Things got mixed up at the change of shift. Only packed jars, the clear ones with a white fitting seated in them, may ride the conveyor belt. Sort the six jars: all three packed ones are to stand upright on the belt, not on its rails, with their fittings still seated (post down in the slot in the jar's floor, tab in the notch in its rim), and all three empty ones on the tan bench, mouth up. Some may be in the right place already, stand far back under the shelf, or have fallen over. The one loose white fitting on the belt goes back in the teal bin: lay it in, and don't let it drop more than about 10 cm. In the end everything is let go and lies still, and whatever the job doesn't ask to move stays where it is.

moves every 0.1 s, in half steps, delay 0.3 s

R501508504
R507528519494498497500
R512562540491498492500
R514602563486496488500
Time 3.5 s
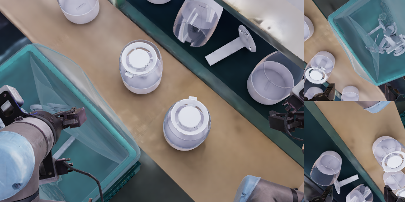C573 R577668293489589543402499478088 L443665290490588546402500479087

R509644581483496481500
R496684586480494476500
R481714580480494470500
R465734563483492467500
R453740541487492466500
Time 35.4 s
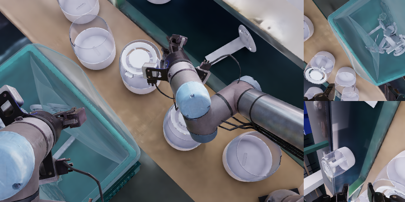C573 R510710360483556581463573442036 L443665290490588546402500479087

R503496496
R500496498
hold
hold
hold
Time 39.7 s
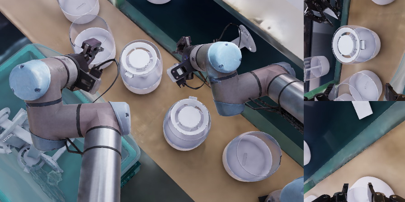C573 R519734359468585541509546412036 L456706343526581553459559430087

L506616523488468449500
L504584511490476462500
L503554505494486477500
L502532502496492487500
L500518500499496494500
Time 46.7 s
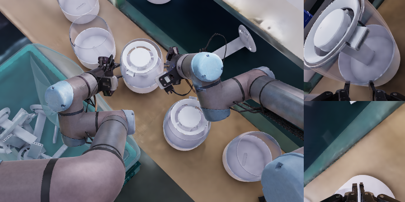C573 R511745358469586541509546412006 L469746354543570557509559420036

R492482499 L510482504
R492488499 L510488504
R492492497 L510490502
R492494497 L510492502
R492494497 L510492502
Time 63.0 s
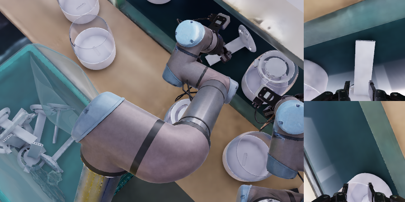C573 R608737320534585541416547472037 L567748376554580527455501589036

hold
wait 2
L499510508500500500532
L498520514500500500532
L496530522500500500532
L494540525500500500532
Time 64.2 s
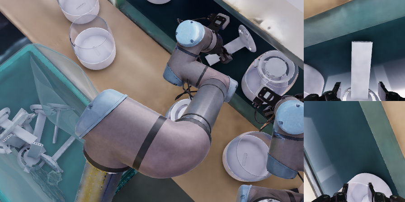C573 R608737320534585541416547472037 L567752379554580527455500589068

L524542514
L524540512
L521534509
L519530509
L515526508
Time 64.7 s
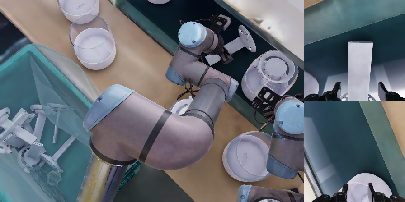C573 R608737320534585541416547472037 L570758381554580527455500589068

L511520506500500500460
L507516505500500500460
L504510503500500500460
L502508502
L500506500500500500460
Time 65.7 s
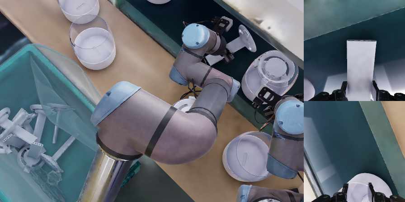C573 R608737320534585541416547472037 L573762383554580527455500589045

L495460493
L490454488
L486460488
L488472488
L489480492
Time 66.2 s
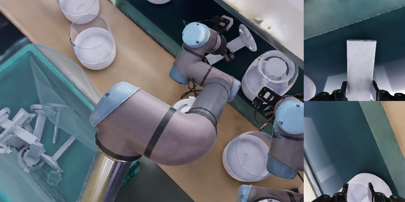C573 R608737320534585541416547472037 L573760383554580527455500589045

L492488497
L494492497
L496494499
L498496500
hold
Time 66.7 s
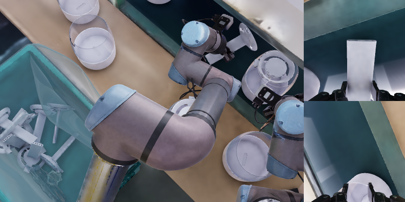C573 R608737320534585541416547472037 L572756381554580527455500589045

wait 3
L490502500
L457498501495498503490
L405492501491496505490
L339484494485494508490
L274476482476490510490
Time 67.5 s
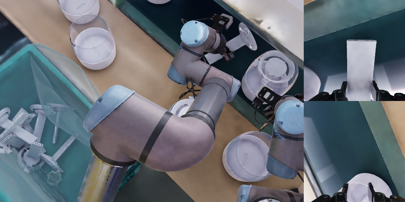C573 R608737320534585541416547472037 L571755381554580527455500589045

L215468458470486511490
L265474460474488508490
L233468432470486507490
L304476444479490503490
L261466411471488501490
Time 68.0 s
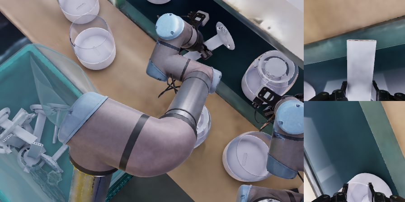C573 R608737320534585541416547472037 L541752379549585521451507587045

L226456368466484498490
L272464384472486497490
L245454339467482493490
L316466373475486494490
L293454327470482487490
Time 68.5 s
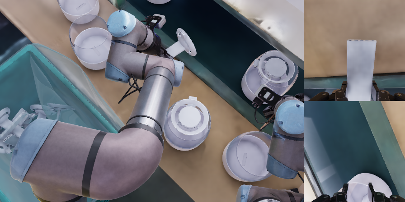C573 R608737320534585541416547472037 L509748368547588513446517582045

L348464364477486490490
L326452314472482483490
L321442270469476477490
L357452305475480480490
L363444271474474473490
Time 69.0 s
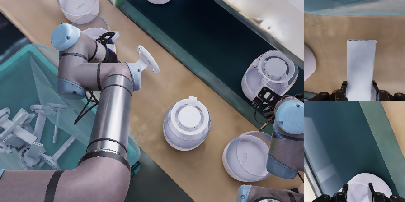C573 R608737320534585541416547472037 L477742346550587504440531574045

L383438250475472470490
L413450299480476474490
L428444282480472470490
L450442281483470467490
L466440276485468465490
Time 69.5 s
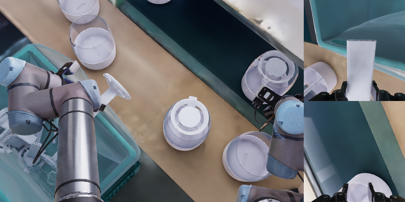C573 R608737320534585541416547472037 L454734314560580498437548561045

L482440284488468464490
L499446309491470466490
L507456347494474473490
L510468390495480479490
L509480431498486488490
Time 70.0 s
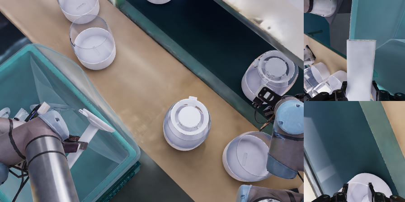C573 R608737320534585541416547472037 L446725281572569502438563546045

L506488461497492491490
L503494480499496496490
L502498490
L501500496
L500500498
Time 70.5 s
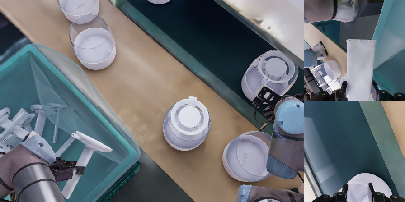C573 R608737320534585541416547472037 L447720265578562508441570539045

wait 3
L498512500498500502490
L486542500489502506490
L470588499476502512490
L452642494460504520490
L435696489445506528490
L420744479433506538490
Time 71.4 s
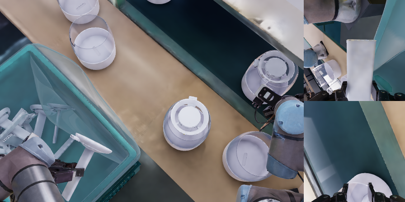C573 R608737320534585541416547472037 L446722264578562507441571537045

L434700481446504532490
L426724472441504541490
L419742461439502549490
L437696465451502541490
L428716454448502548490
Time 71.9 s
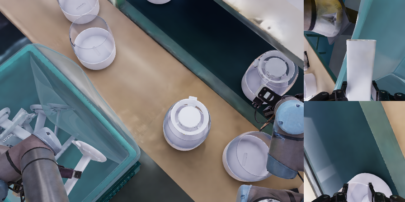C573 R608737320534585541416547472037 L437749263569571488431570520045

L424724443446502556490
L420734432445500564490
L436684443457500552490
L439672441461500552490
L445652442468500549490
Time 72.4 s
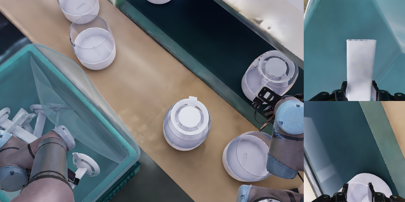C573 R608737320534585541416547472037 L426782256550579465416555503045

L448634445472500546490
L459606455480500537490
L473570469486502526490
L483542481492502515490
L491522490494502509490
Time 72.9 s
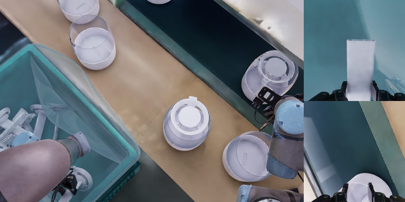C573 R608737320534585541416547472037 L417808247529581449405530494045

L497512495
L498506498
hold
hold
hold
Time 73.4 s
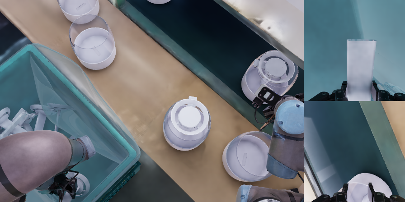C573 R608737320534585541416547472037 L414814244521581445402521493045

hold
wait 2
L500500500502500498523
L500500500502500498523
L500500500502500498523
L500498500500498500523
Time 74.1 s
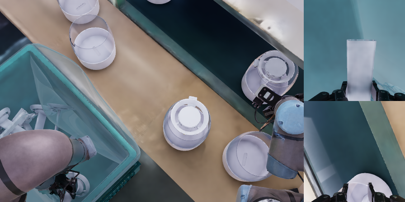C573 R608737320534585541416547472037 L414815244520581444402520493045

L499494504500498500523
L497490508500498500510
L494482513
L491474521
L490468525
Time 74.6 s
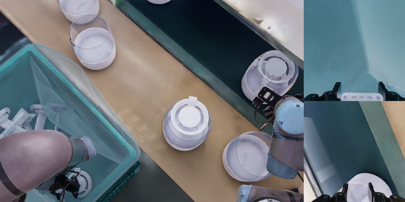C573 R608737320534585541416547472037 L414815244521581445402521493068

L490462527
L492468523
L492468523
L492466525
L490464527
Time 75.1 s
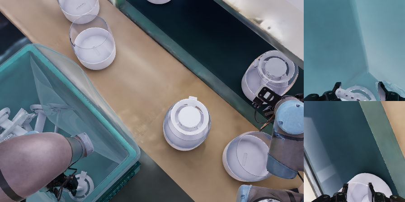C573 R608737320534585541416547472037 L413811247522581445403521492068

L489462529
L492468525
L493478519
L496486512
L499492508
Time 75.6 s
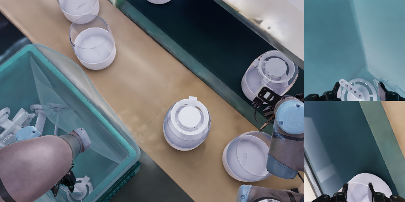C573 R608737320534585541416547472037 L412806250522581445403521492068

L499496506
L499498504
hold
hold
hold
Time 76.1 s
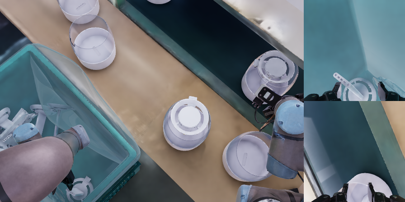C573 R608737320534585541416547472037 L411804251522581445403521492068

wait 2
L500492510502498502500
L505470541509492508500
L513434585518482515500
L527392632531470521500
L545346673541458525500
L565302699551448524500
L557336659542456517500
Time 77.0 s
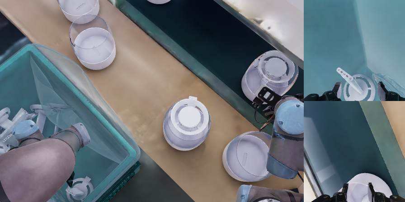C573 R608737320534585541416547472037 L411800256520583448402518490068

L574312658544452513500
L589294648547452508500
L575332613538462504500
L588316607538460500500
L591318590537462496500
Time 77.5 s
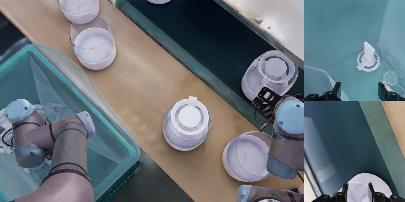C573 R608737320534585541416547472037 L419776282519594473405511471068

L591324578535466494500
L576354557530472493500
L555398537519482495500
L533438520511490496500
L518468511507494497500
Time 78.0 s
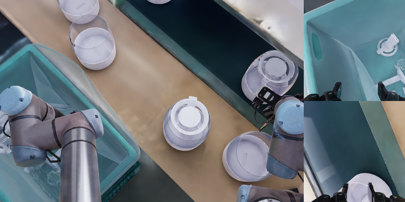C573 R608737320534585541416547472037 L432748298522598497413518455068

L509484506
L504494503
hold
hold
hold
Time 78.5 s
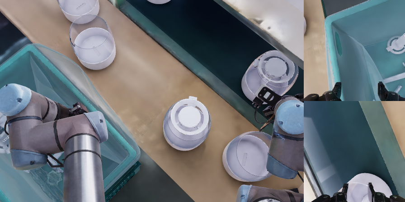C573 R608737320534585541416547472037 L437738302524597505416523451068

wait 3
L516502511501500496500
L566504545504498487500
L636508587509496471500
L719506625511494455500
L693504606509494459500
L746498609506496448500
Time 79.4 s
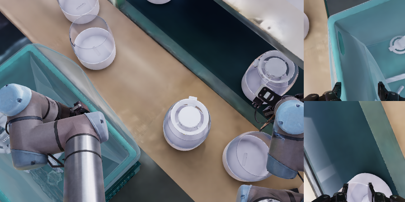C573 R608737320534585541416547472037 L440738304526596507417526450068

L781490594501498441500
L730490570500500451500
L749484553495502446500
L732480532492506450500
L698480518491506458500
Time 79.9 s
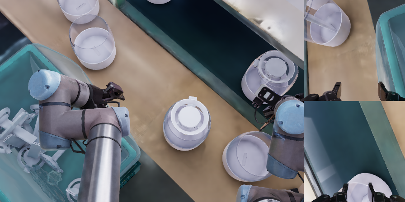C573 R608737320534585541416547472037 L472738320548587512427547450068

L643484507493506470500
L589490502495504481500
L549496500495502491500
L524498500
L512500500
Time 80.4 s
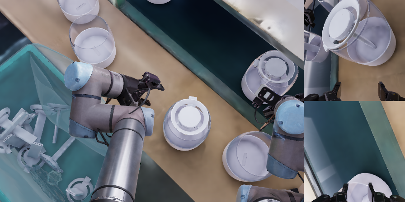C573 R608737320534585541416547472037 L504736326567574509439561450068

L506500499
L504500501
hold
hold
hold
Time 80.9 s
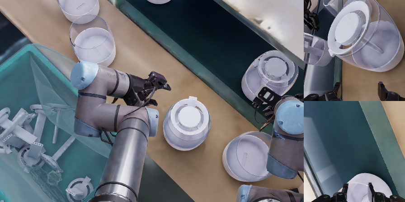C573 R608737320534585541416547472037 L508735326569572507441562449068

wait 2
R492498499
R468496495498498498500
R437488490499494496500
R404480480501490492500
R373472471504486488500
R355462460507482485500
R346456451511480484500
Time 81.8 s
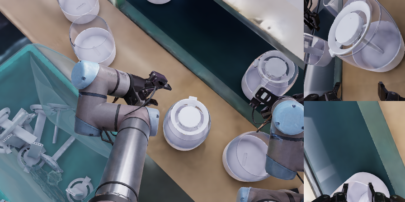C573 R605737320534585541417547471037 L508735326569572507440562449068

R351452447513480484500
R369454448514480486500
R398462457514484488500
R432472471510490491500
R460482481507494495500
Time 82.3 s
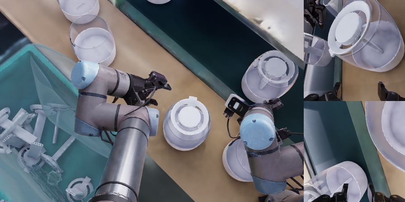C573 R584732314536581546423554465037 L508735326569572507440562449068

R479490491
R490496496
R496498499
hold
hold
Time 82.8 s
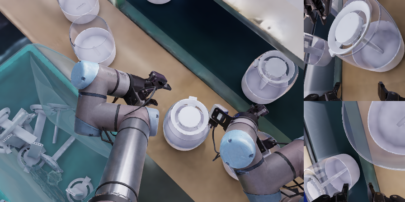C573 R574728309536577552427559464037 L508735326569572507440562449068

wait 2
R491502494500498500500
R466508474500492500500
R434518447502484500500
R403528413502476500500
R381536383504468499500
R377542360504464499500
